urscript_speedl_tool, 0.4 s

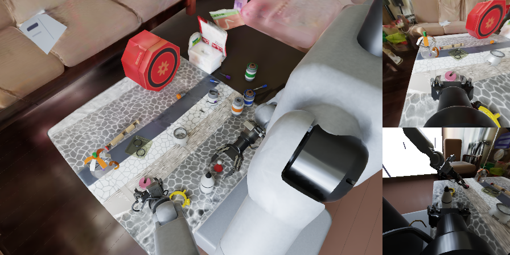R 104 909 429, -65 53 -54, -64 0 77, 78. L -190 972 405, -42 64 65, 84 0 55, 75. Camera 992, 0 82 58, 100 0 0

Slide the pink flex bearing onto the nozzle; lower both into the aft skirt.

speedl(in_tool([0.000, 0.000, -0.018, 0.00, 0.00, 0.00]), a=5) # right
rq_move(29) # right
speedl(in_tool([-0.002, 0.000, 0.009, -0.01, 0.01, 0.00]), a=5) # left
rq_move(155) # left
